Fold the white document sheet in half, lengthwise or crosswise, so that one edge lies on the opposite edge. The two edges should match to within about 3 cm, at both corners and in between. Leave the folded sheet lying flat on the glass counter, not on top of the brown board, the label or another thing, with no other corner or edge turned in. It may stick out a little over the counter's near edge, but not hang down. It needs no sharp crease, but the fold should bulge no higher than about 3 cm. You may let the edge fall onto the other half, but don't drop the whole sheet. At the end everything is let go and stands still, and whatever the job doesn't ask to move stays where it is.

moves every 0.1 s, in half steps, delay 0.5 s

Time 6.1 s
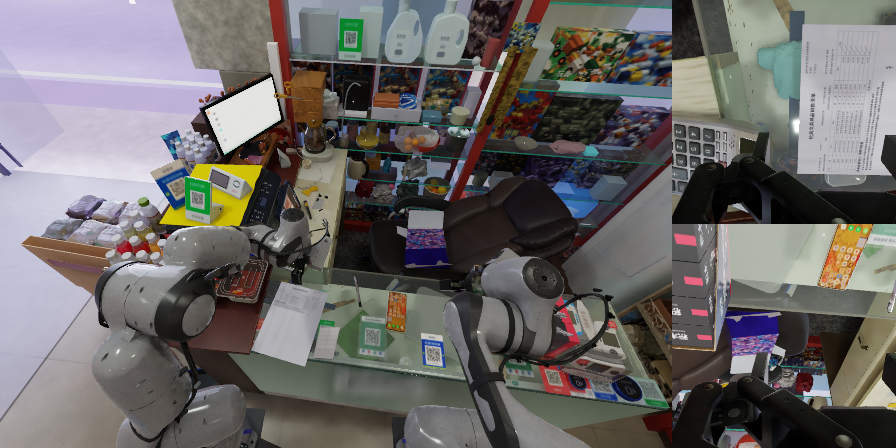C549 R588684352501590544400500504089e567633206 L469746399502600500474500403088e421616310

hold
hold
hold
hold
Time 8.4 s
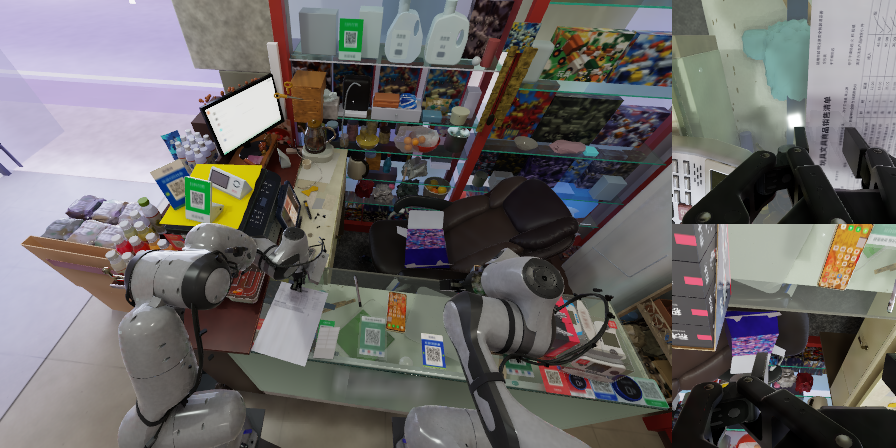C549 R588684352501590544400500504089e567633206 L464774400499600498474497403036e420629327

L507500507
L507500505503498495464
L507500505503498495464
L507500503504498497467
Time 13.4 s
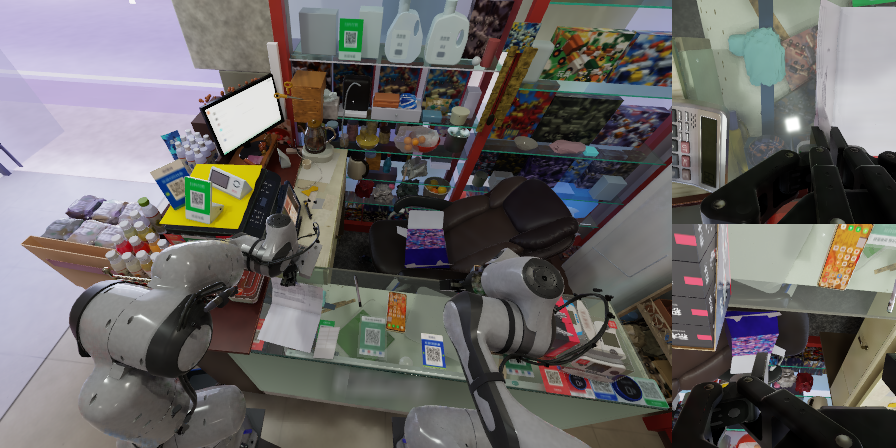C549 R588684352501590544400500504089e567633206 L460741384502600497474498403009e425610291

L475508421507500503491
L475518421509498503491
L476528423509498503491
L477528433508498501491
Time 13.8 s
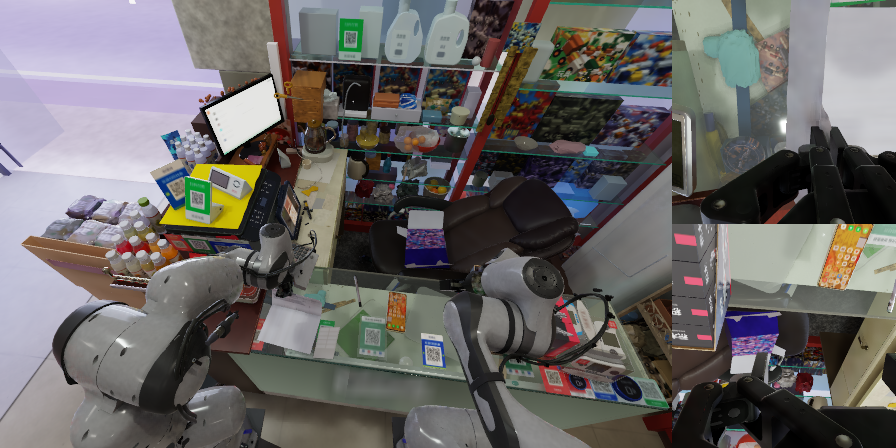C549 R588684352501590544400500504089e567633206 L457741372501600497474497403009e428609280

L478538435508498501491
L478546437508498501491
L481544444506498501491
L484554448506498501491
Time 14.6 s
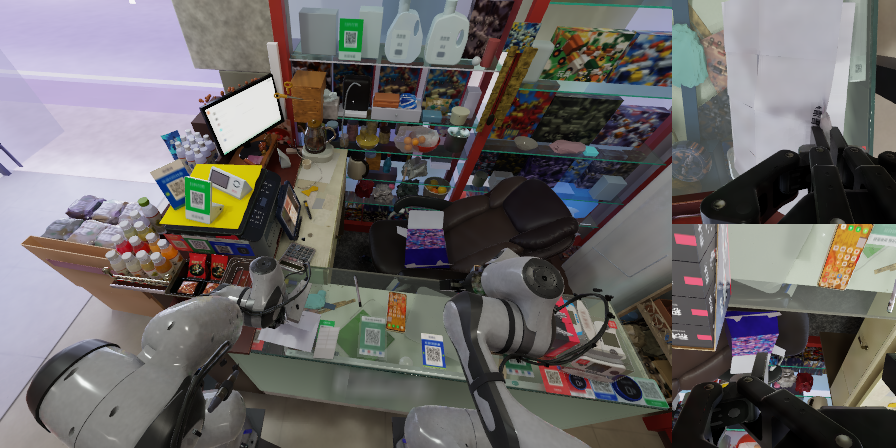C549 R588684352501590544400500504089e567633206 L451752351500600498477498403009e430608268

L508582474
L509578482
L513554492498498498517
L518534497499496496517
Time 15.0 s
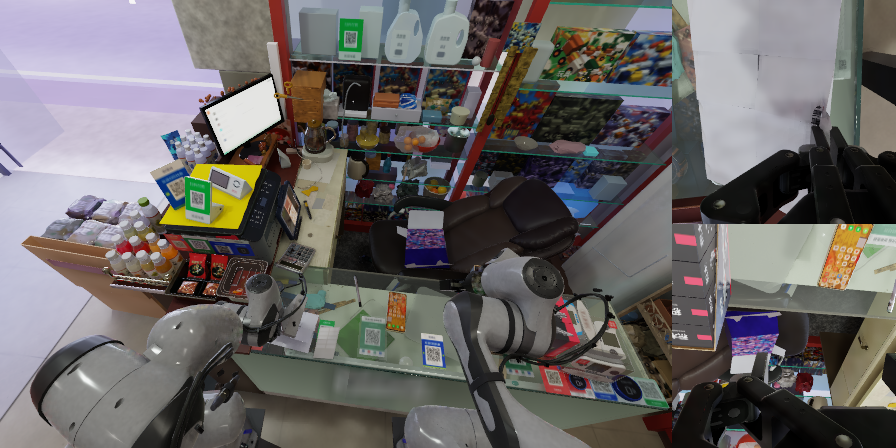C549 R588684352501590544400500504089e567633206 L448759345499600500477500403009e430608271

L520518501499496494517
L521506505501498496508
L519500507
L517500507
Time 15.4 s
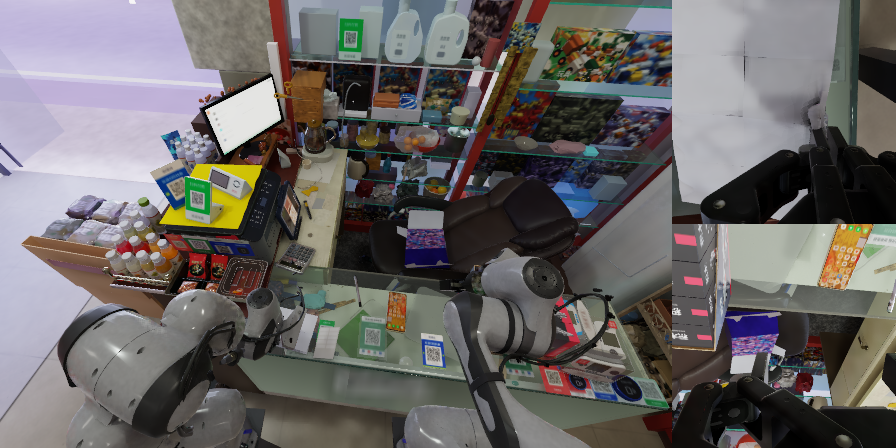C549 R588684352501590544400500504089e567633206 L447770342498600500478499402013e429609284

L515500506
L510502502
L506502501
hold
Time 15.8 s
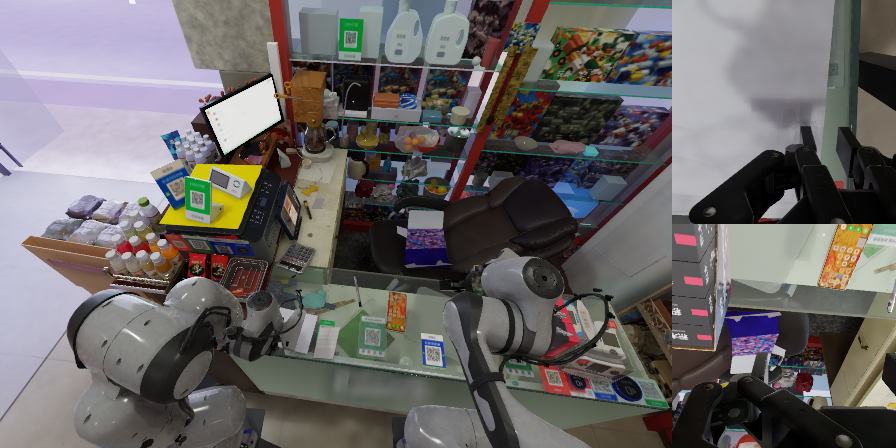C549 R588684352501590544400500504089e567633206 L447772341499600499479499402026e427610289

hold
L498480502500502500524
L497460505500500500524
L498418510500502502540
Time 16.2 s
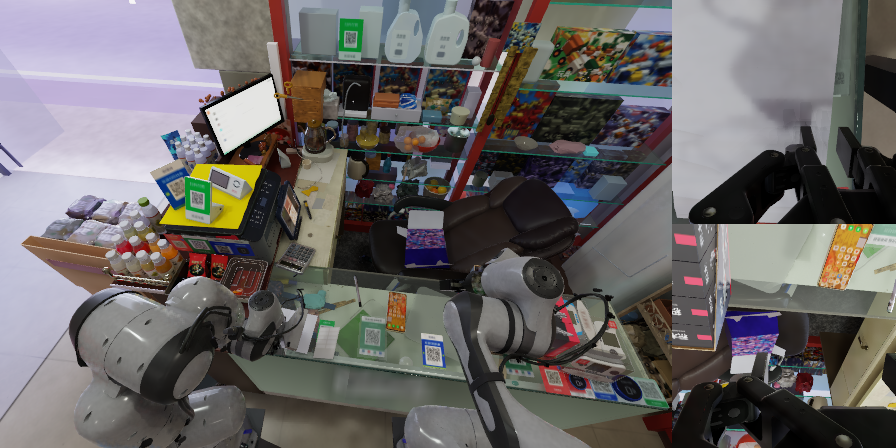C549 R588684352501590544400500504089e567633206 L449772342500600500479500402026e427610289

L501380516501504504540
L502344526505504503540
L503322532507504503532
L503324530506504501523
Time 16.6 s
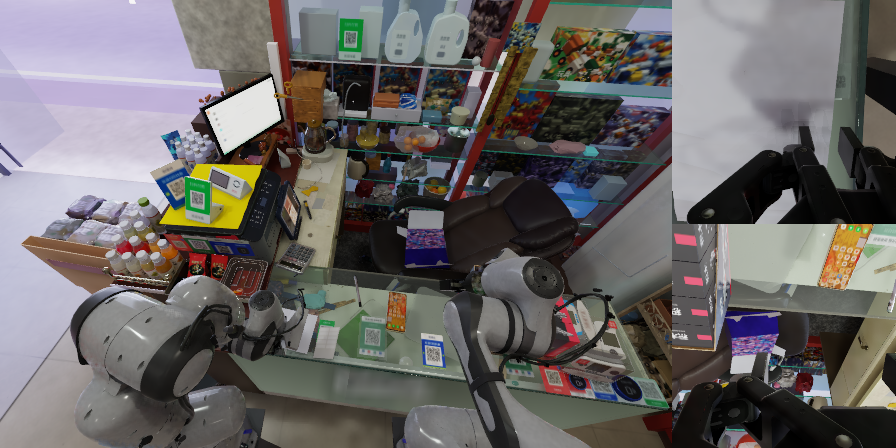C549 R588684352501590544400500504089e567633206 L450771343502600499480500402038e428609286

L506334523504504499514
L505384507504504497505
L503430495501506496500
L502468486499506496500
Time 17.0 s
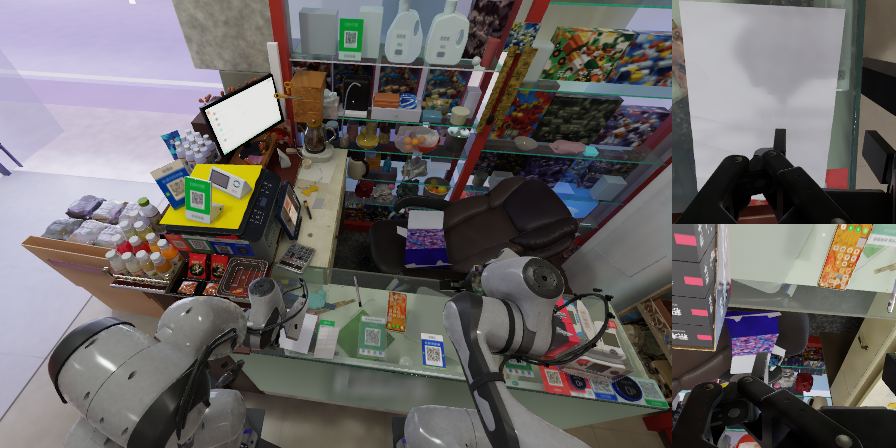C549 R588684352501590544400500504089e567633206 L450756347500600498481498402074e431609269

L503486483497506496500
L503492483495504497500
L503492483495504497500
L504492487497504496500
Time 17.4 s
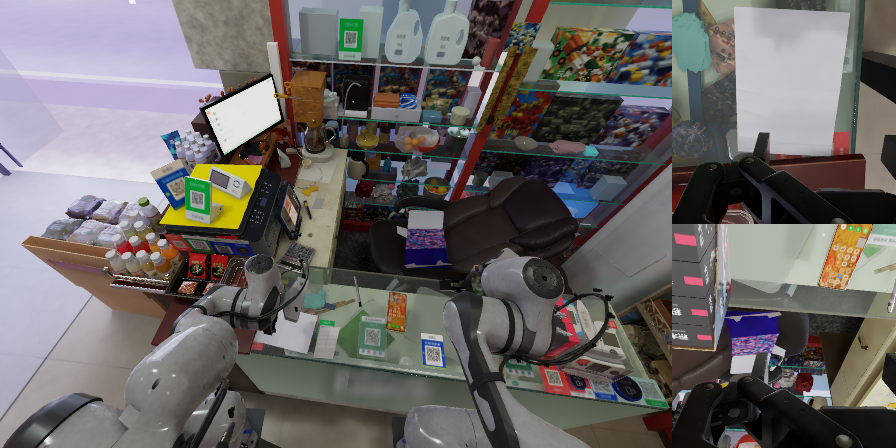C549 R588684352501590544400500504089e567633206 L451737352498600502481501402088e432612251

L505492491
L505494495
L503498495
hold
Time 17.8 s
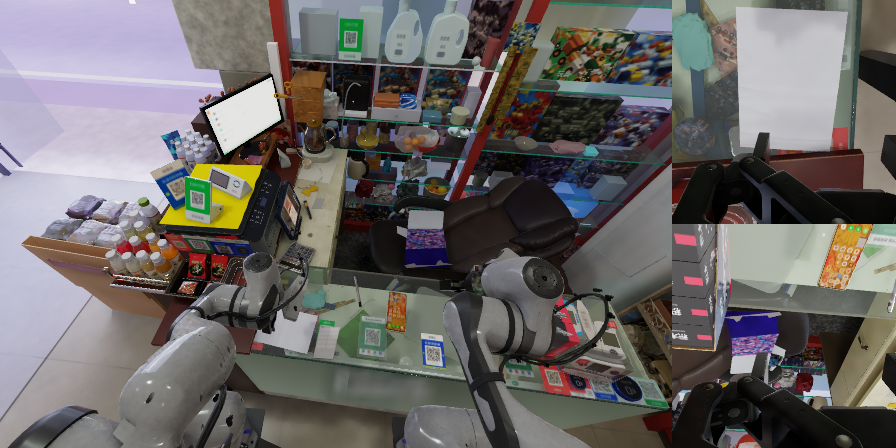C549 R588684352501590544400500504089e567633206 L451736351499600500480500402088e431612248

hold
L498504498
hold
hold
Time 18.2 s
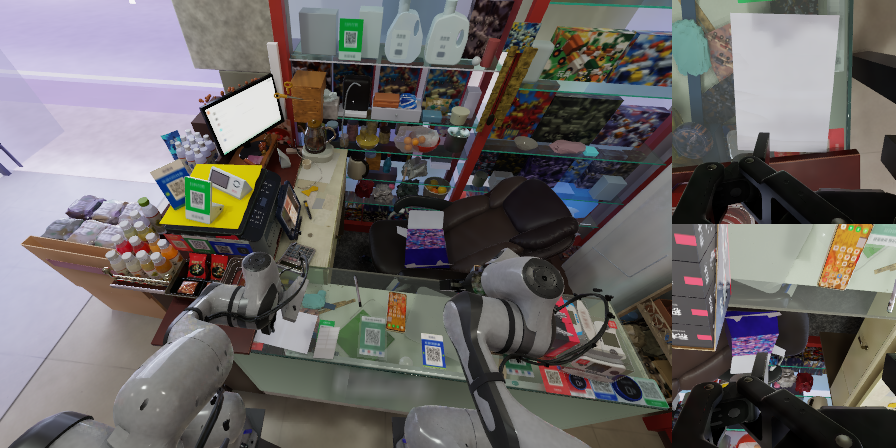C549 R588684352501590544400500504089e567633206 L451735350500600500478500402088e431613247

hold
hold
hold
hold
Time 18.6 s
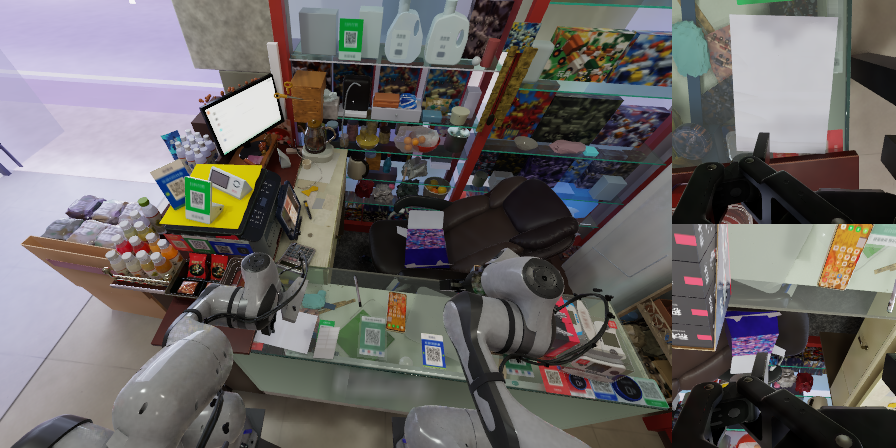C549 R588684352501590544400500504089e567633206 L451735349500600500479500402088e431613246

hold
hold
hold
hold
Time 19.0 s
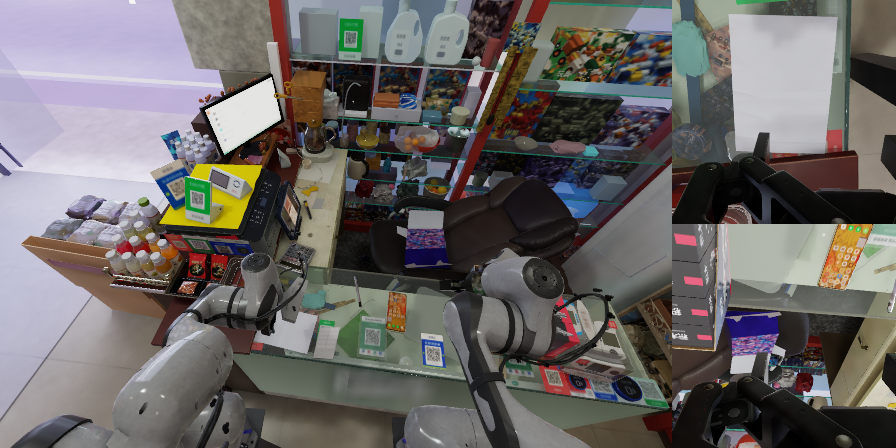C549 R588684352501590544400500504089e567633206 L451735349500600500479500402088e431613246

hold
hold
hold
hold
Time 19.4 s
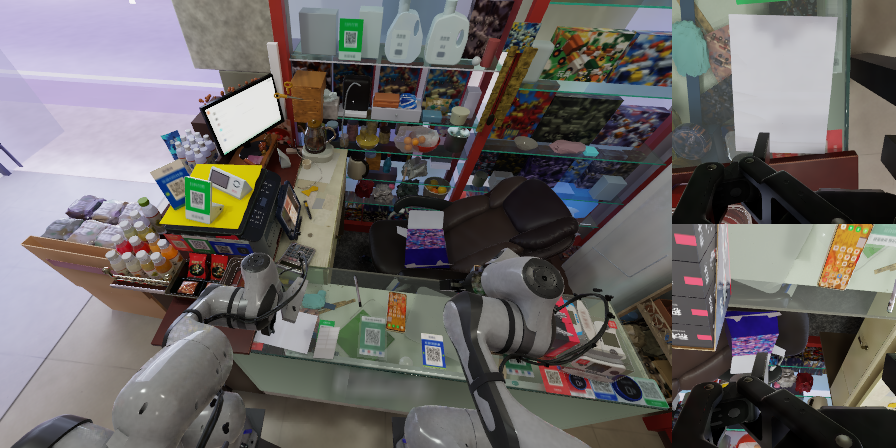C549 R588684352501590544400500504089e567633206 L451735349500600500479500402088e431613246

hold
hold
hold
hold
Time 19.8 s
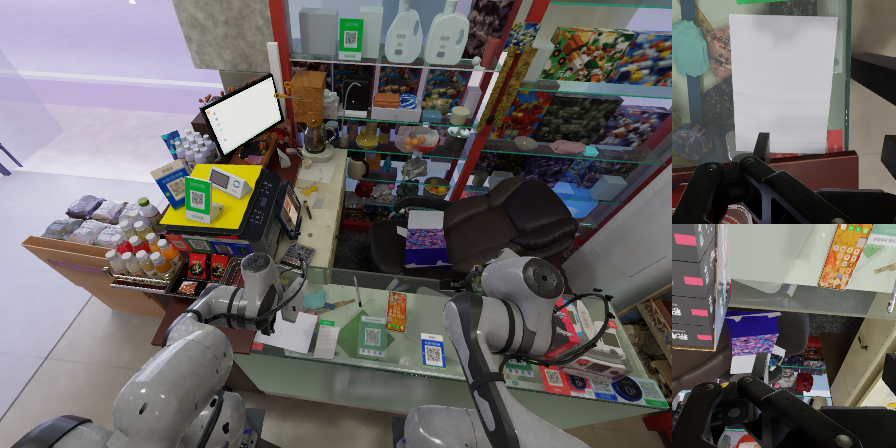C549 R588684352501590544400500504089e567633206 L451735350500600500479500402088e431613246

done
